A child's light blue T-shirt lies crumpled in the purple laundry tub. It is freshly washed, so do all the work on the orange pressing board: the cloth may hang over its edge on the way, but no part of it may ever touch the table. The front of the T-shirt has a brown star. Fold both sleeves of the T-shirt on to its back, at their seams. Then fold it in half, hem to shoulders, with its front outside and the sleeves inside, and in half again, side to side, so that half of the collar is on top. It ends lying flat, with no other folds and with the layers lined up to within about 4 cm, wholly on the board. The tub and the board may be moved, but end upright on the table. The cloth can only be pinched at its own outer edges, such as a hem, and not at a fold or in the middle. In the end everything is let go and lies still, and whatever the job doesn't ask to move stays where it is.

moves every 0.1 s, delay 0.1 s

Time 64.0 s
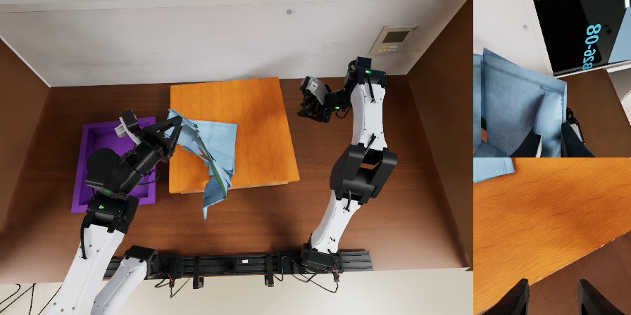C565 R554678371434571526539502592035 L470632332560496580515402484013

L497510494
L497509494
L498506494
L498503495
L498501496
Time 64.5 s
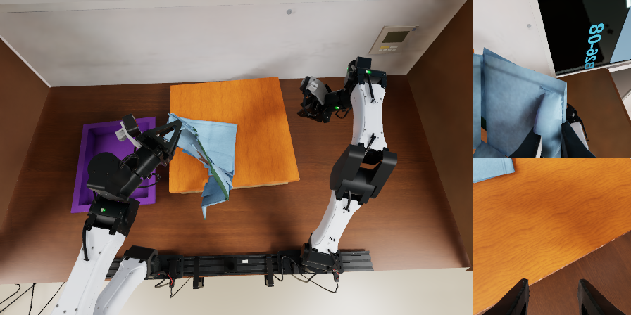C565 R554678371434571526539502592035 L469634331560496580515402484013

L498501496
L499501496
L499501496
L499501497
L499501499
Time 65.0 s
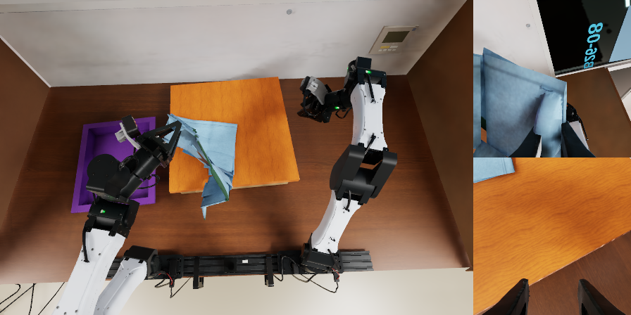C565 R554678371434571526539502592035 L469634330561495579514403483013

hold
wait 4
R488502500500499500500
R477503501500498499500
R464506500498497499500
R453506498497495500500
